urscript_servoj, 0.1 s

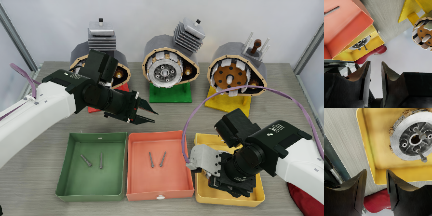R joints 31 80 62 -63 -8 -47, 205 -185 114, 5 18 -98, 98 -19 1, 32. L joints -24 102 87 -43 23 -93, 371 40 187, 29 -55 -78, 81 -29 50, 18. Camera 4 0 709, 60 1 -80, 2 -100 0
servoj([0.5352, 1.3973, 1.0764, -1.1070, -0.1325, -0.8267]) # right
rq_move(169) # right
servoj([-0.4143, 1.7867, 1.5171, -0.7482, 0.4006, -1.6185]) # left
rq_move(206) # left

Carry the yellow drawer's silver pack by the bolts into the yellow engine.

servoj([0.4647, 1.4717, 1.1402, -1.1189, -0.1272, -0.6764]) # right
rq_move(168) # right
rq_move(205) # left
